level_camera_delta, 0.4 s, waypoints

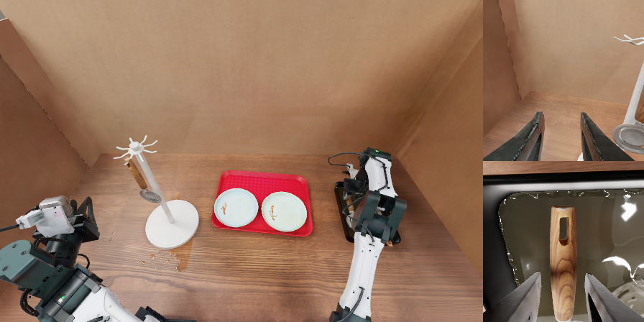R 457 772 517, 0 100 0, 99 0 -13, 39. L -399 448 284, -22 4 98, 98 0 22, 33. Camera 808, -1 72 69, 100 1 0

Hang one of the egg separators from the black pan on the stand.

R499515496498500501499 L500499500501501499500
